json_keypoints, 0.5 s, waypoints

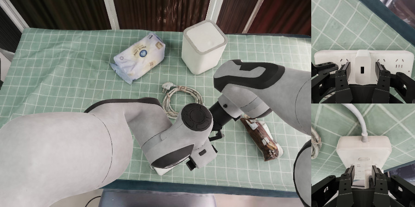R 417 -154 56, -41 61 -68, -83 -55 0, 34. L 360 -110 66, 0 0 -100, -56 83 0, 48. Camera 182 -33 863, 41 3 -91, 2 -100 -2
{"right": {"points": [466.3, -227.1, 137.5, 439.8, -138.6, 56.2, 394.7, -168.5, 56.5]}, "left": {"points": [360.1, -109.3, 186.0, 340.8, -81.4, 66.0, 378.8, -137.7, 66.0]}}

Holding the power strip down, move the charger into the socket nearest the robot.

{"right": {"points": [466.4, -226.2, 136.2, 440.1, -137.6, 55.0, 394.8, -167.5, 55.1]}, "left": {"points": [360.5, -109.8, 185.7, 354.6, -101.7, 65.7, 365.8, -118.3, 65.7]}}
